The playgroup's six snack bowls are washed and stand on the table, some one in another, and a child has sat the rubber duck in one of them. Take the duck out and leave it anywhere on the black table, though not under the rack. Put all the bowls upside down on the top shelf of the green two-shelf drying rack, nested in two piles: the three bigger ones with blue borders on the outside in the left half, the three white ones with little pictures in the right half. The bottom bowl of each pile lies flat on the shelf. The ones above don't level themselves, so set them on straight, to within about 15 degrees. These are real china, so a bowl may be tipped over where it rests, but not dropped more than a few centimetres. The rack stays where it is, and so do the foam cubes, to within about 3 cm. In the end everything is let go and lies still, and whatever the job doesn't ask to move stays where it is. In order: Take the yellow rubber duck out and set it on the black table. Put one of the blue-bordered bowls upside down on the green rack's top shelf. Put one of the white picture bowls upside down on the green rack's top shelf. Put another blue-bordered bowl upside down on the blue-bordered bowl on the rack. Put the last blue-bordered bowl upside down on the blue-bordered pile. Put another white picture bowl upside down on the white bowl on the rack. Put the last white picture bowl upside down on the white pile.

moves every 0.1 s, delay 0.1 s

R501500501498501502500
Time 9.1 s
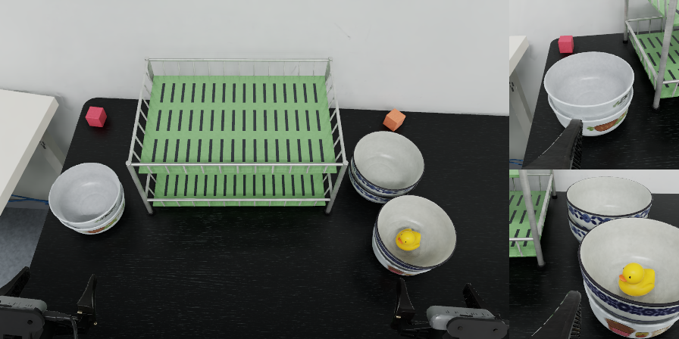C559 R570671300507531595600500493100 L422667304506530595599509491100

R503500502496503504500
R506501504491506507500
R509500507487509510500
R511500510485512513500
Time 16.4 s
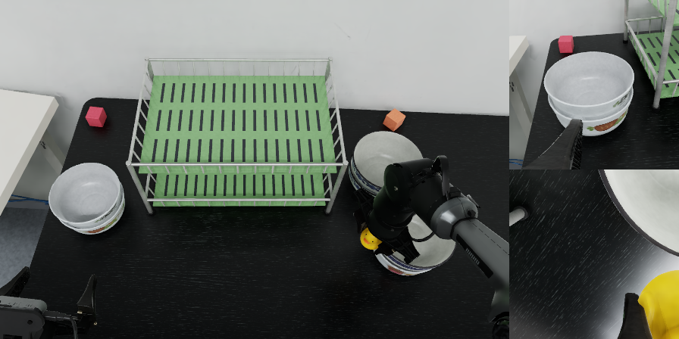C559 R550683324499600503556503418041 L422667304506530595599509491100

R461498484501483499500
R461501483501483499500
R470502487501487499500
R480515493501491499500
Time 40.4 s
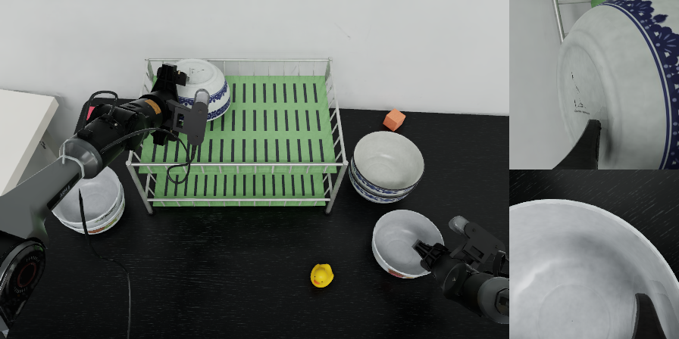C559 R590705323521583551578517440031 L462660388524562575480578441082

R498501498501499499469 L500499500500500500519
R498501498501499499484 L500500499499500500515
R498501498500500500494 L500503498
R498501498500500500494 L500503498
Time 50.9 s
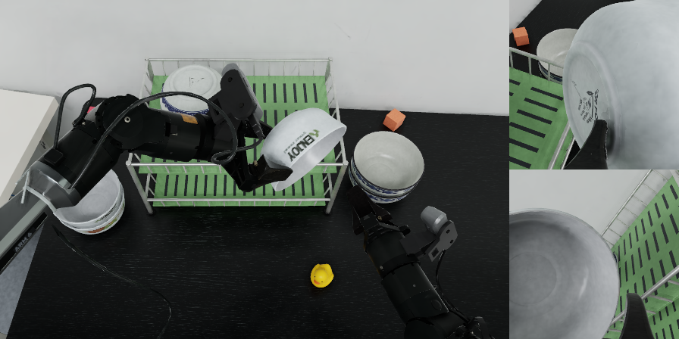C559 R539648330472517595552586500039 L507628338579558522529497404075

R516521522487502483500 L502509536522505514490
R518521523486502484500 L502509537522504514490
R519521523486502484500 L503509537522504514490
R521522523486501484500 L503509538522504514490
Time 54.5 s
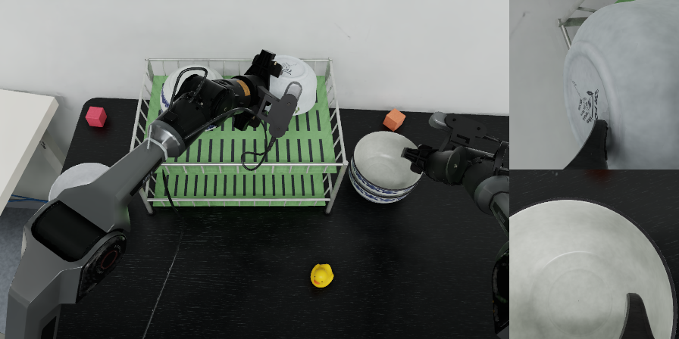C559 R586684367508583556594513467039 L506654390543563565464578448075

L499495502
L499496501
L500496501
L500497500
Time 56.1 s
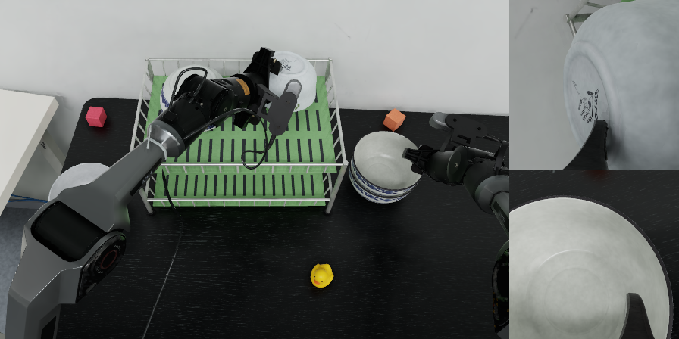C559 R586685367508583555594513467039 L506653391542562566465578449075

R501505502 L500503500
R501509504 L500507500
R501518507500501500490 L500515501498500500490
R501523510501501500490 L500522501
R501521509502501500495 L500524501
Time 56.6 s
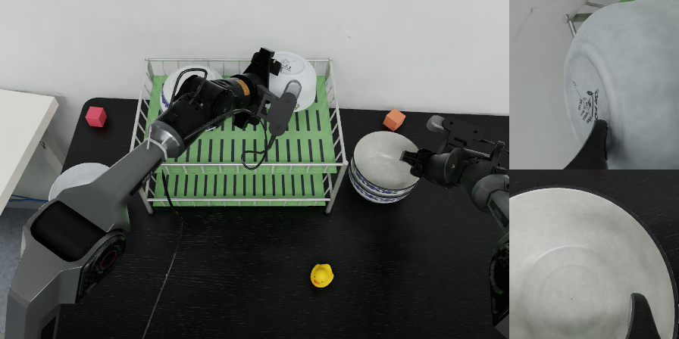C559 R587690368508584553593512466031 L505654391542562566465579449075

R501518507 L501526501
R500512504 L501521500
R499508502 L501517500
R499505500 L501514500
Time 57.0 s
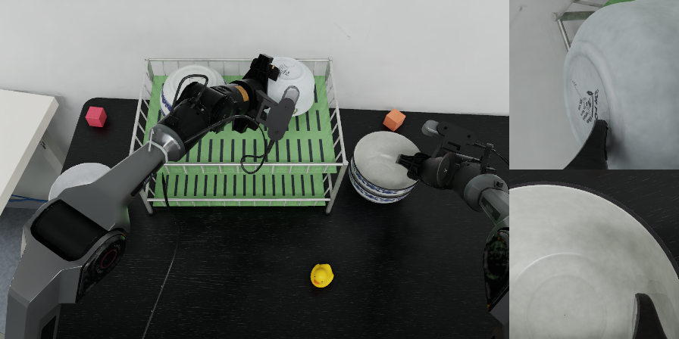C559 R587695370509584554593512467030 L505657391542562566465579449075

R499503499 L502513500
R499502499501500500470 L502512500498500501526
R499502499501500500470 L501511500498500501526
R499502499501500500485 L501509499498500501519
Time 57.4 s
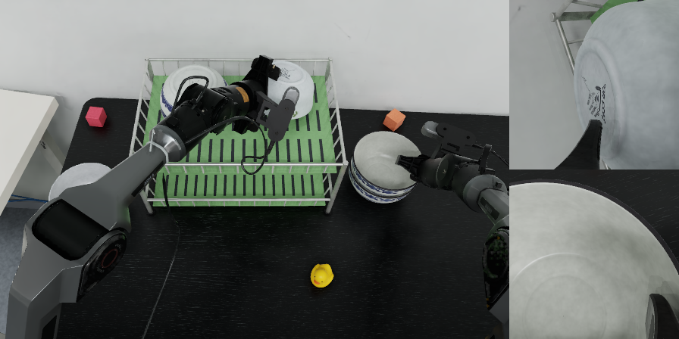C559 R587695370509583555593512467011 L505658391543561567466579449089

R500502499500500500494 L500510498
R499502499500500500494 L500508498
R499502499500500500494 L500507498
L500506498
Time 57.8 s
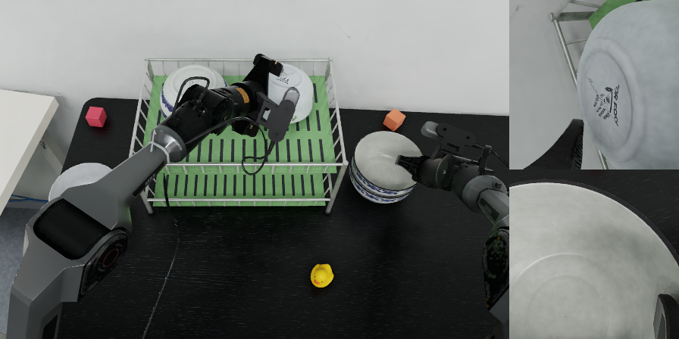C559 R587695370509583555593512467007 L505659391542562566465579449099

R500494500 L499505499497500502500
R500487501 L499504499495500503500
R500473501500500501494 L498500498492500505500
R500459501 L497495496490500506500
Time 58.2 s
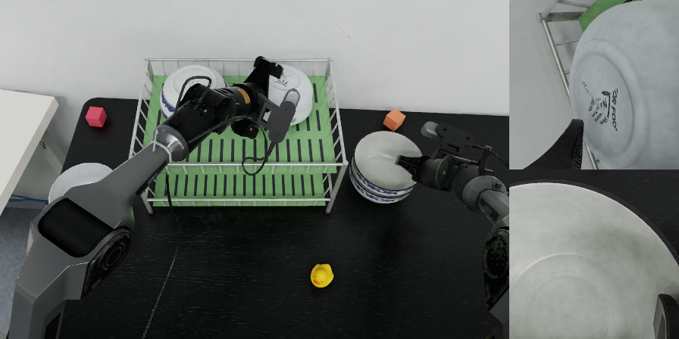C559 R587695369508584554593513466007 L505661391540566563463575445099

R500457502 L497493495492500505500
R500445503508502502494 L495481492494500504500
R500437502512504503494 L494474489494500503500
R498433499516507506494 L490471483492498500500
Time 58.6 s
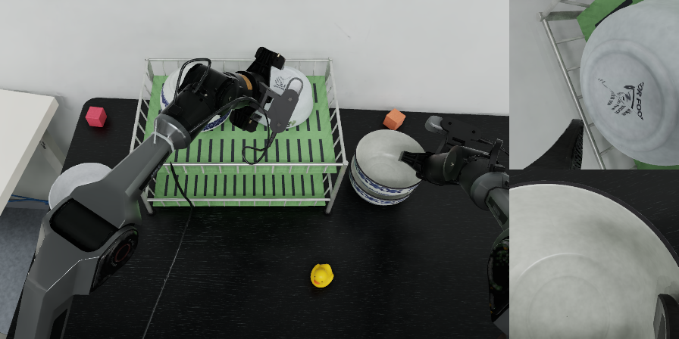C559 R586685367507584554593514466007 L504654390538571559460570441100

R495433494518509508494 L488471477490497496500
R491438490518510510494 L487477469486495491500
R489440490519510510494 L486477465484493487500
R492452496516508508494 L489486473487494490500
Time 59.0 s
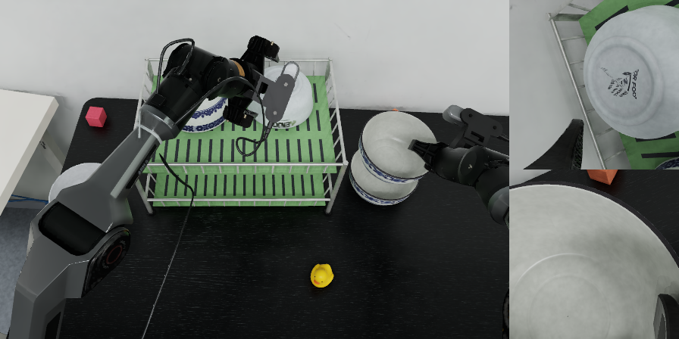C559 R583671362505577564588526461007 L501644382541575552469565431100

R488452497517507508494 L490489472486494490500
R482451494519506509494 L490491467484494488500
R484457496516505508494 L492494472487495491500
R480455495518504508494 L492490471487494490500
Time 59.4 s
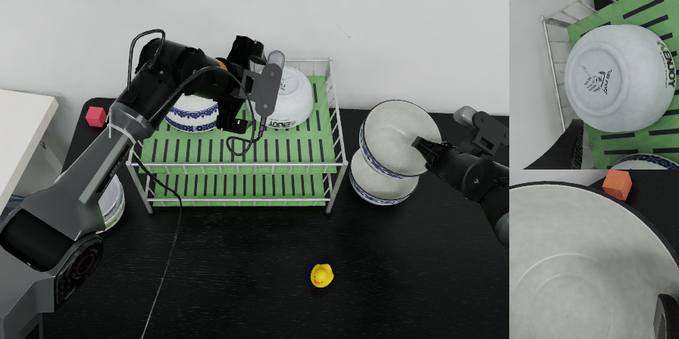C559 R579663359503570572584537460007 L498640374547576545482558421100

R476454492519504510494 L491488467485494488500
R479459494517504508494 L491491472487495490500
R476460493518503509494 L491489470487495489500
R472460491519502511494 L490488466485494488500
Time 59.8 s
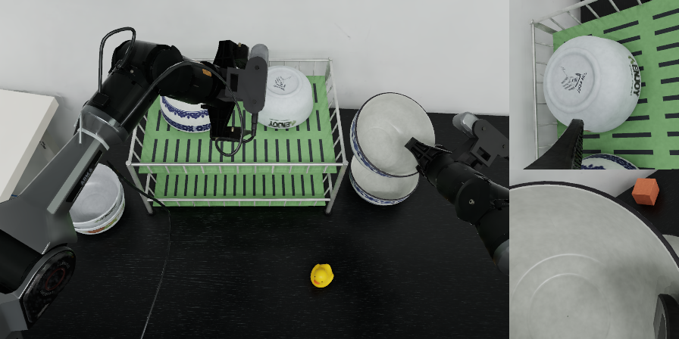C559 R571657355500561579579548462007 L496636365553576539493549413100

R478463494517501508494 L492492472487495491500
R474464492518501510494 L491490469486495490500
R470464490519500511494 L489488465485494488500
R476467493517501510494 L490492471487495490500
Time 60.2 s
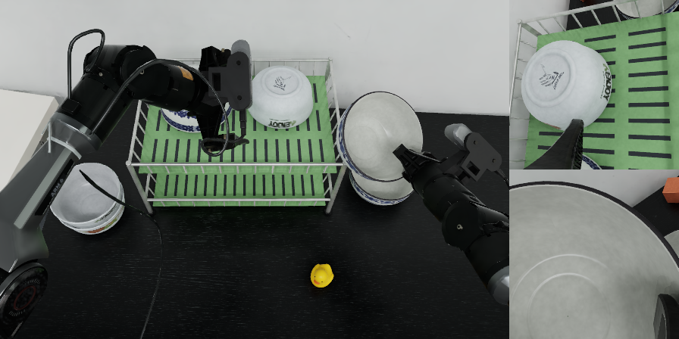C559 R563654351495553585576557469007 L493632357558574533504539408100

R475467492518500511494 L490489469487495489500
R472467489520499512494 L490488465485494488500
R479469492517499510494 L492492471487495491500
R477469491517498511494 L493490468487495489500
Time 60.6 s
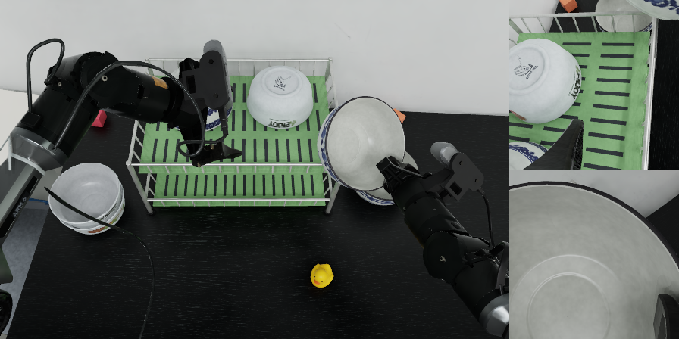C559 R553652346488541590570568478007 L489627347566570528516523404100

R473469488519497512494 L492489464485494487500
R467468485522495514494 L493487458482493484500
R467468484522494515494 L496485457482492483500
R468467484522494517494 L501486458482492483500
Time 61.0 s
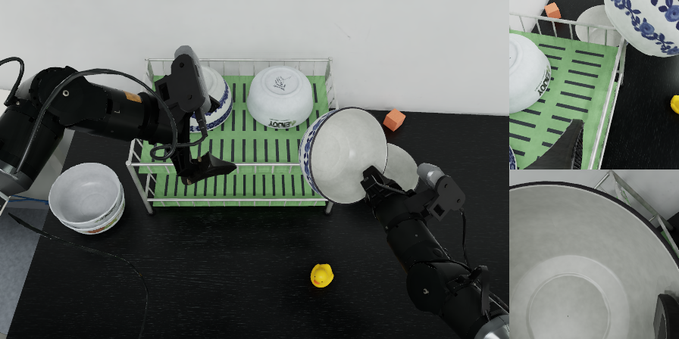C559 R544652341481530593565575489007 L487623338573564524526507404100

R467466483522493517494 L505487460482493483500
R469465483521493516494 L509489465483493483500
R472467484519494515494 L511490471484493484500
R479471488516495513494 L510492479488494487500
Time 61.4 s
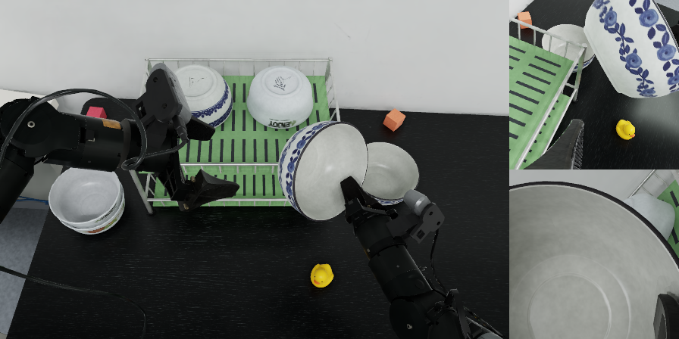C559 R533648334469509595553584509006 L488618324582553520535481408100

R484474490513496512494 L510493482490495489500
R486476492511496512494 L510494484491496491500
R487476492510496511494 L509495486492497492500
R488477493510497510494 L508497488493497493500
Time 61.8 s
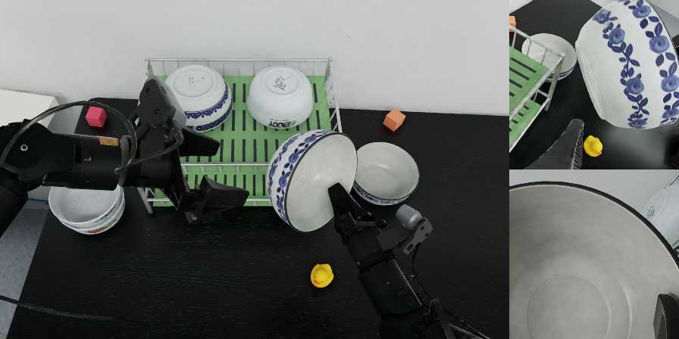C559 R528646331465500594546587517006 L491616320586547521538468413100

R489478494509497509494 L507498489494498494500
R492479496508498508494 L505498491495499496500
R494479497507498507494 L505498491495499496500
R494480497507498507494 L505498490495499495500
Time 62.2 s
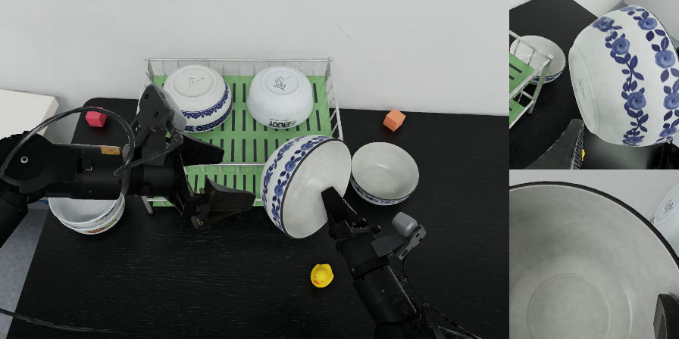C559 R526645329463495593543588521006 L492615318588543521539462416100

R493480496507498507494 L506498489495499494500
R494480497507498507494 L505498492496499496500
R496480498507499507494 L503499494497500498500
R497481500506499506494 L502500496
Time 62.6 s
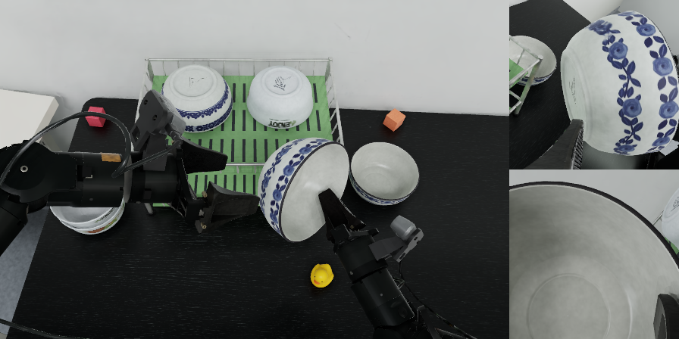C559 R525645328462493592541588524006 L493614316589541521539456419100

R497481500505499505494 L502500496
R497482500505499505494 L502500496
R497482500505499505494 L501500496
R497483500505499505494 L501500497
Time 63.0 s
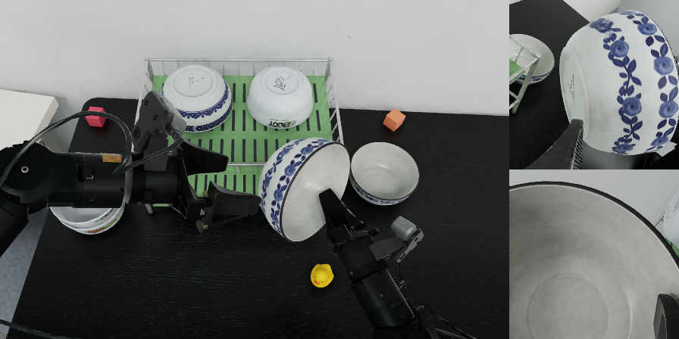C559 R525645328462492592540588524006 L494614316589541520539455419100

R497485500504499504494 L501501498
R498489500503500502494 L501501498
R499494500
R500497500
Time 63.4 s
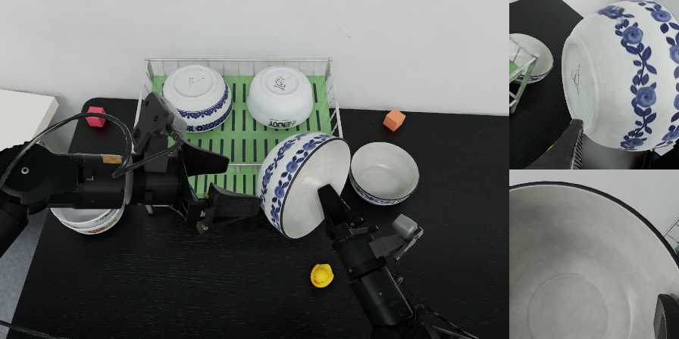C559 R524641328461488591537589528006 L494614315589540520538455419100

R502499500
R502499500
hold
hold
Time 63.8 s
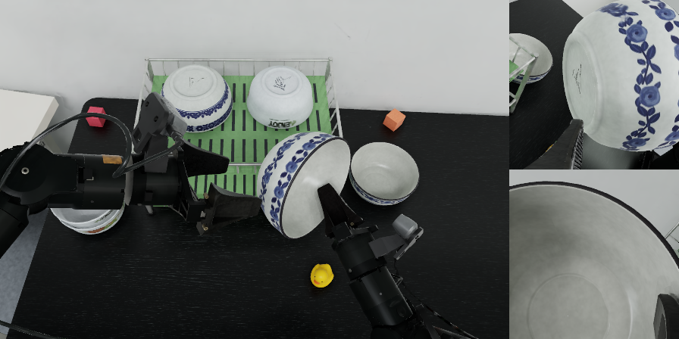C559 R524641328462487592537589528006 L494614315589540520538455419100

hold
hold
hold
L504502501
L508505502499502500500
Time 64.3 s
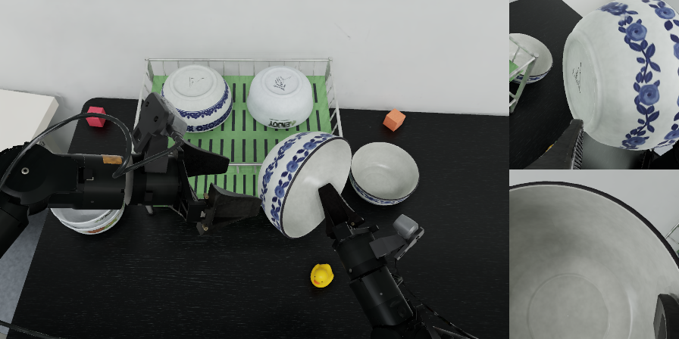C559 R524641328462487592537588528006 L494614315589540519538455419100

L513508505499503500500
L516511509498502500500
L517511511498502500500
L512507510
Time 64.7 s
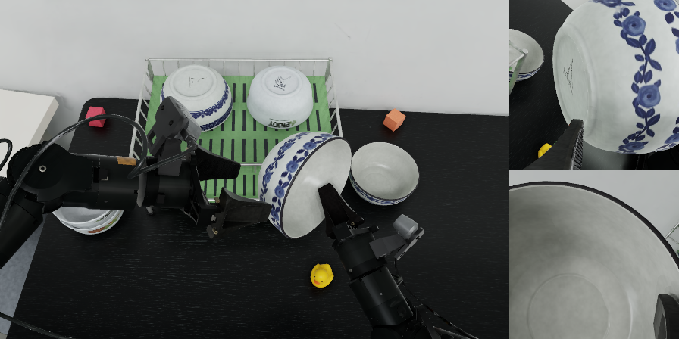C559 R524641328462487592537588528006 L498617314590541515535453419100

L511504509
L510503508
L510503508
L510503508
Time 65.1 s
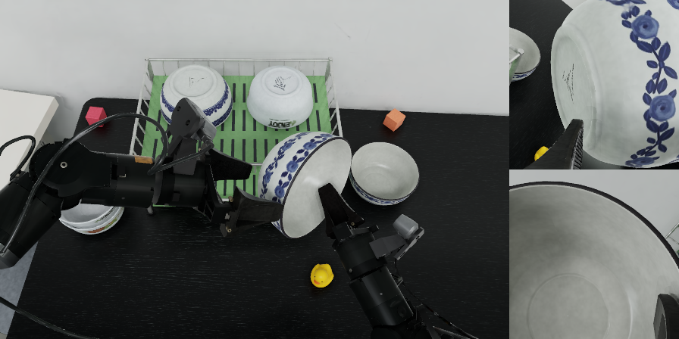C559 R524641328462487592537588528006 L501619315590541514534453419100

L508503508
L508502507
L508502507
L507502507
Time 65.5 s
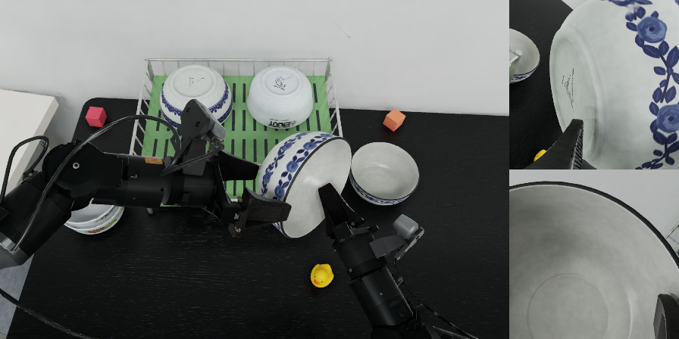C559 R524641328462487592537588528006 L503620316590541514534453419100

L504501507
L502500506
L502499506
L502500506500500500460
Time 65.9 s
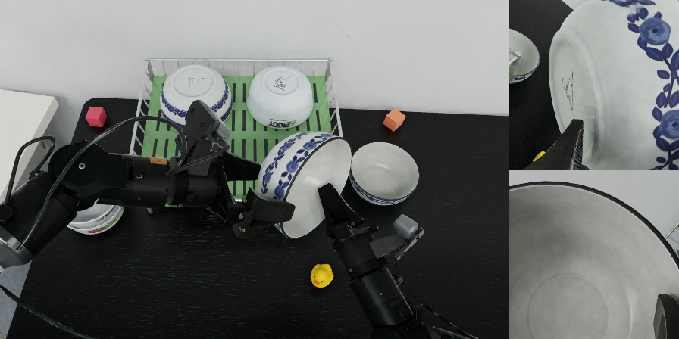C559 R524641328462487592537588528006 L504620316590541514534453419100

L502500506500500499460
L502500503500500500466
R499502500 L501500500500501500471
R499502500 L501500500500500500471
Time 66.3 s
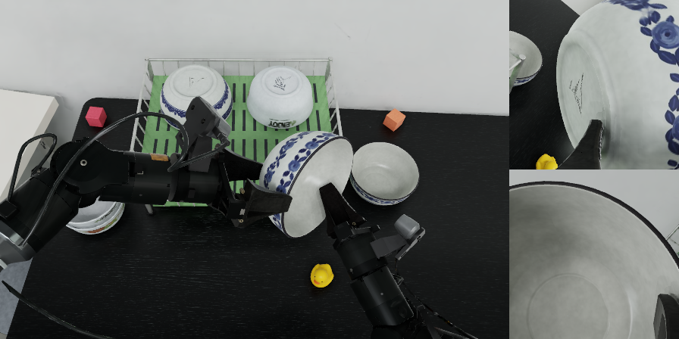C559 R524640328463487592537589528006 L504620318590541515535453419080

R499502500 L501500500500500500471
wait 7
R499501500500499500519
R499501500500499500519
R499501500500500500513
R500504500 L498497499
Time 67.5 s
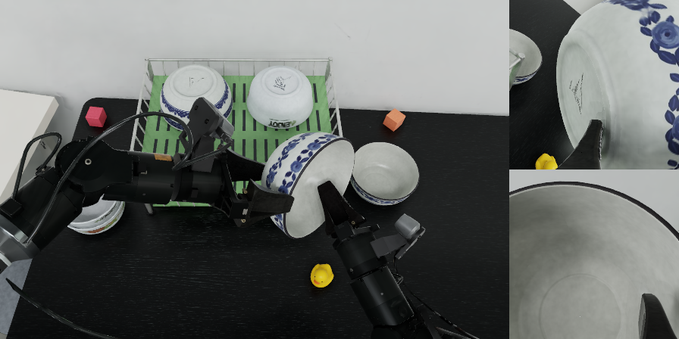C559 R524639328462485591535589529024 L505621318590541514534453419080

R501504501 L498497499
R501504501 L499497499
R501504501 L499497499
R506502495498500500516 L499496499
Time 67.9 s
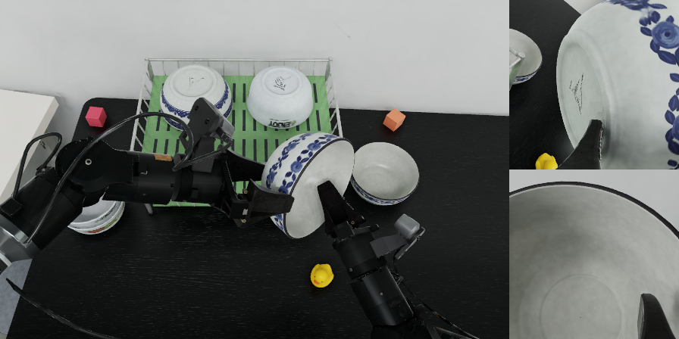C559 R524639328462485591536589529024 L505621318590541514535452419080

R511500489496500502516 L499495500
R519503481493500505508 L497496503504500500490
R525509476490500507500 L495496506507500502490
R523517486488502502500 L489499515513499506490
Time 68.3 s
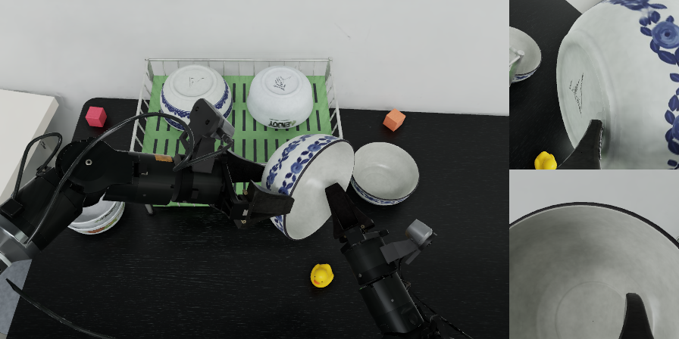C559 R528637324463485592532591528040 L505622317590542514535453419080

R518523498487503496500 L485501522519498510490
R514528509486504489500 L481500529523498512490
R514530515486504486500 L479499534525497513490
R514527518487505486500 L478498536525497514490
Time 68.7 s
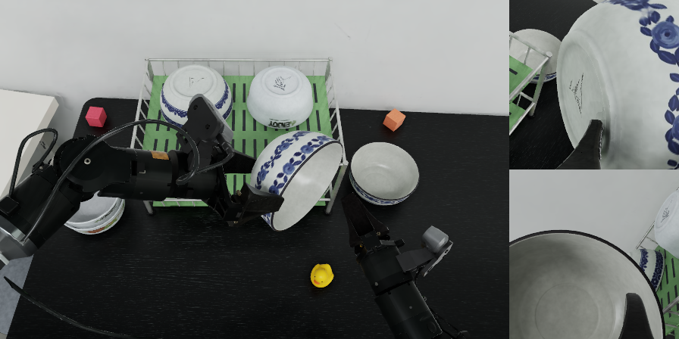C559 R534644325467500595537592513040 L500624323584550521538474411080

R513526518487504485500 L477498537525497514490
R514526518486504484500 L477499538524497515490
R514529519485503484500 L477499539524497515490
R515529519485503484500 L477499540524497515490
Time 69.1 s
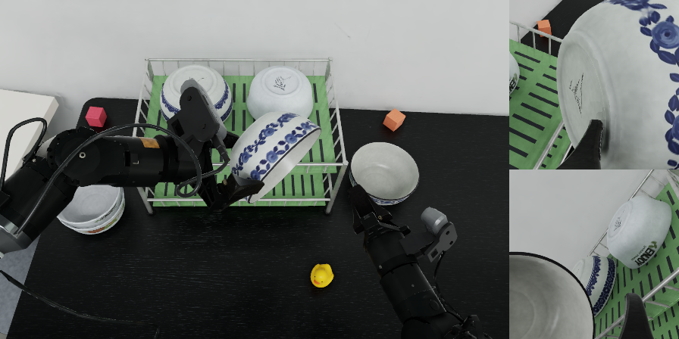C559 R539650331474516595551586499040 L494626332575556534540502408080

R516529519485502484500 L477498540525497515490
R518528519485502484500 L477496540525496515490
R519529519485502485500 L477495540525496516490
R521528520485501485500 L476495540525496516490
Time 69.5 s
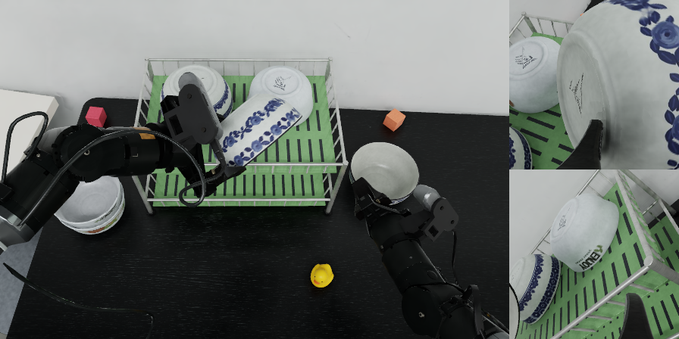C559 R544657337481532593563576487040 L489628340567559545537526411080

R523529520485501485500 L475494540525497516490
R525529519484500485500 L475494541525497516490
R527529519484500485500 L475496540525497516490
R530530519484500485500 L475499540524497517490
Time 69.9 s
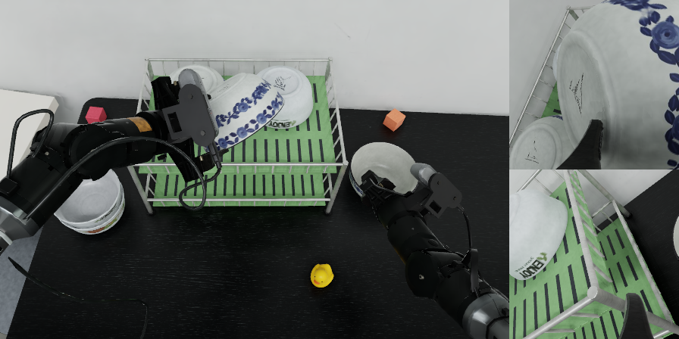C559 R552664345489548587574562475040 L482629350557558559531551420080

R531530519484499485500 L474501540523497517490
R522523511488499490500 L480498531518497512490
R523522510488499491500 L481498530518497511490
R527523512487499491500 L480498531519497512490
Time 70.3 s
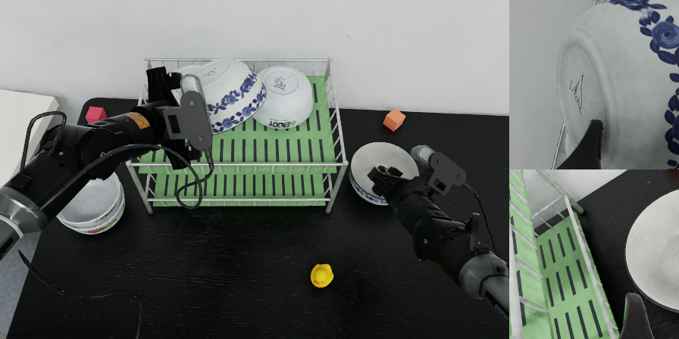C559 R561672352497561579583546468040 L476633360547555570519571432080

R525521510489499492500 L482497529517497511490
R526523511488498492500 L481499531517497512490
R528524513487498491500 L480501533518498513490
R526522511488499493500 L482500530517499511490
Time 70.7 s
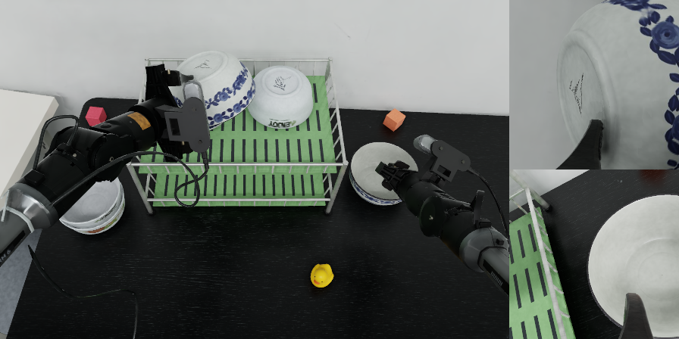C559 R570678358502569572588533465040 L471636367539551577509581442080

R527524510488498493500 L481503531518499512490
R529525511488498493500 L481505531518499513490
R527523510489498494500 L482503529517499511490
R524521507490498495500 L484504526515499510490
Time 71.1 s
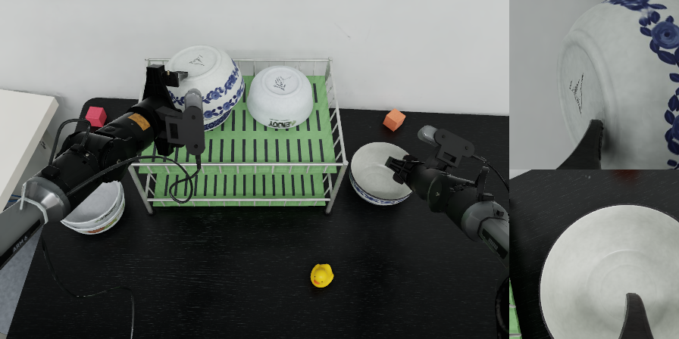C559 R577684363506575565591524465040 L467642374534546582498587451080

R521519504491498496500 L488504523514500508490
R518517502492498496500 L490502520512500507490
R515514501493499497500 L492500517511500505490
R512511499494499498500 L493496514510500504490
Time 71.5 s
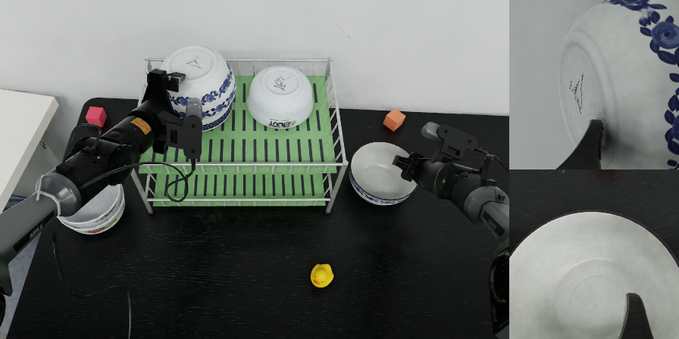C559 R583689367508579560593516466040 L464648379531543585489590458080

R509508497495500499500 L494494512509500501490
R507506495496500500500 L495495510508500501490
R505505495496501500500 L496495510507500500490
R505505495496501500500 L497495509506499499490
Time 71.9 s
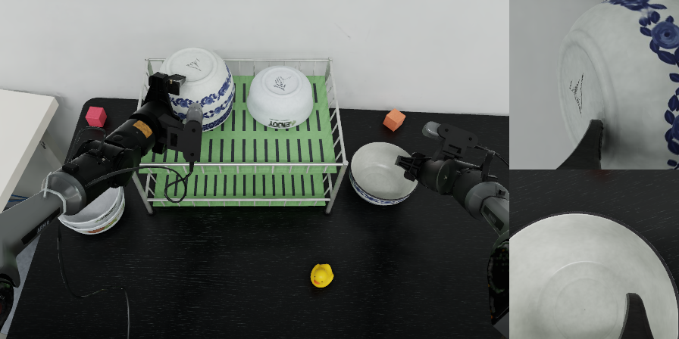C559 R585691368509581558594513468040 L464652381530542586485591461080

R505505495496502501500 L497494509506499499490
R504506495496501501500 L497494509506499499490
R504505494497502501500 L497493508506499498490
R503504494497501501500 L497491507506499498490
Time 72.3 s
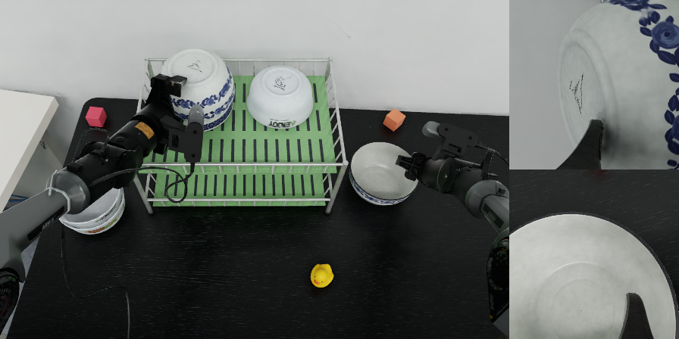C559 R586691368509581558594513468040 L464653382530541586485591462080

R503504494497502501500 L497491506505499498490
R503504494497502501500 L497490505505499498490
R503503495498502501500 L497490505505499498490
R502502496 L497490505505499498490
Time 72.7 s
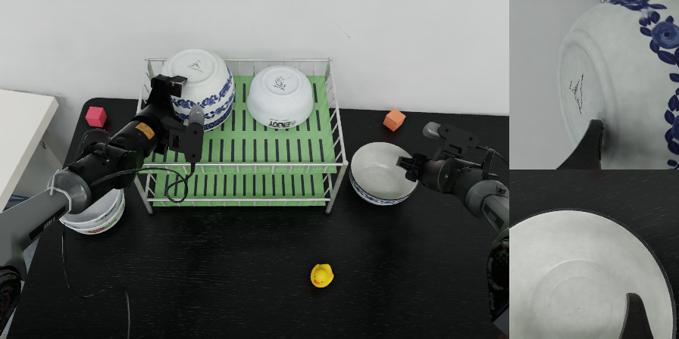C559 R586692367509582556593512467040 L464653383530540587485592463080

R501501498 L497490505504499498490
R500501498 L497492504503499499490
L499494502
L500496501
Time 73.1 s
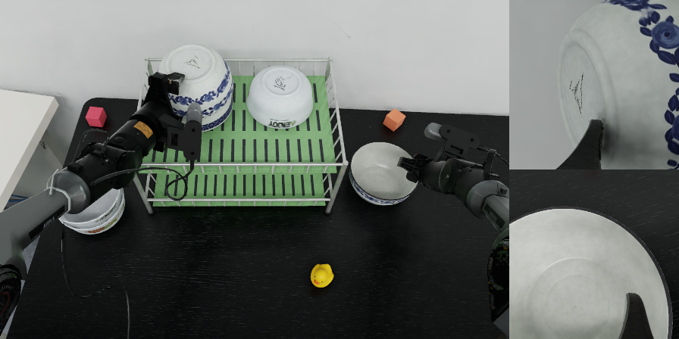C559 R587692367509582556593513466040 L463652384530537588487593465080

L500497501
L500497501
L500497501
L500497501
hold
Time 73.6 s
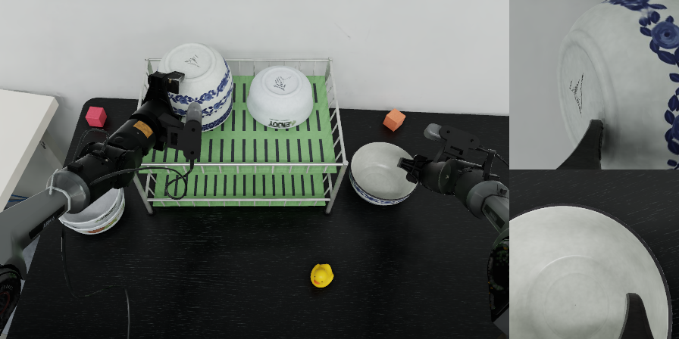C559 R587693367509583555593512466040 L463651384530537588486593466080

hold
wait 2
R500503501 L499505500
R500506502 L499509501
R500514504 L498516501498500501490
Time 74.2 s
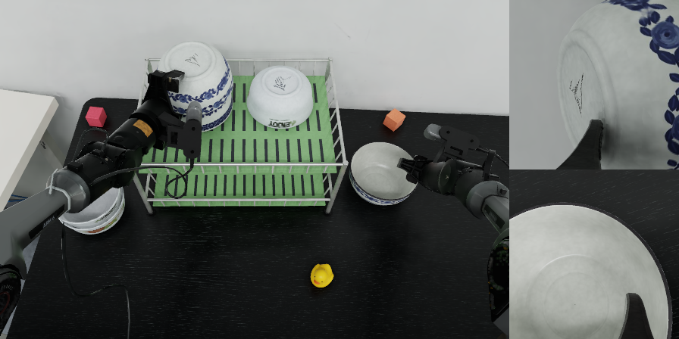C559 R587693366509583555593512466040 L463651384530536588487593467080

R501521506 L497524501497500501490
R501524506501501500490 L498527500497500501490
R501522505501501500490 L499527499
R501517504501501500495 L500519498
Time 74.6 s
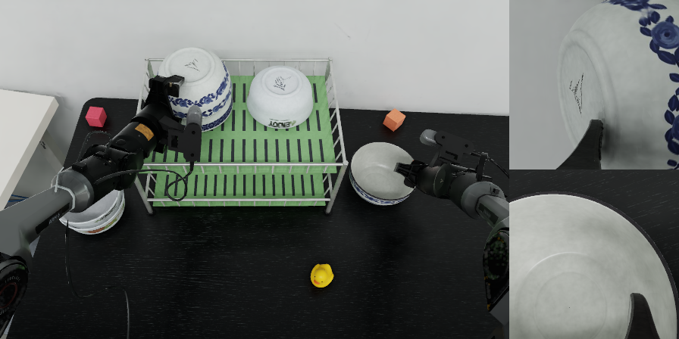C559 R587700367510583555593512466031 L462657385529538588486593465080

R500514503 L500513498
R500509503 L500509498
R500506503 L500509498
R500504503 L500509498
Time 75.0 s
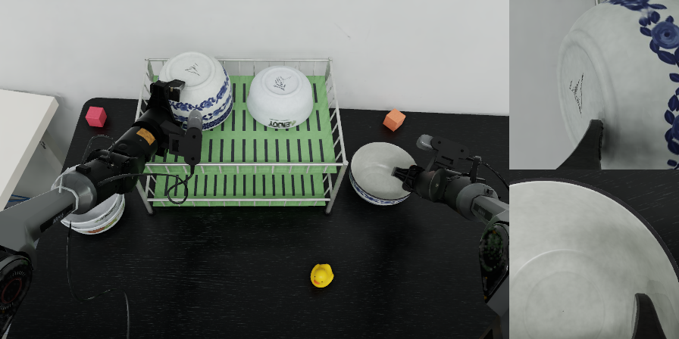C559 R587703367510583555593511466031 L462658385529537588486593465080

R500503502 L500508498
R500502502501501501469 L500509498498500500514
R500502502501501501469 L500509498498500500513
R500502502501501500485 L500508498498500501510
